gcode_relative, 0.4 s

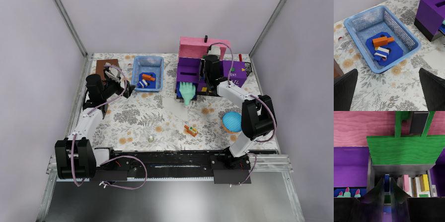R 484 -196 188, 93 -9 -35, -10 -100 0, 7. L 360 223 212, 81 -55 -20, -56 -83 0, 92. Camera -193 41 940, 47 -2 -88, -1 -100 2

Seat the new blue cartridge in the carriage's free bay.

T1 G91 G1 X0.1 Y1.5 Z-2.2 A0.1 B1.0 C0.0 S19.1
T2 G91 G1 X0.3 Y0.2 Z-1.7 A0.0 B0.4 C0.2 S92.3
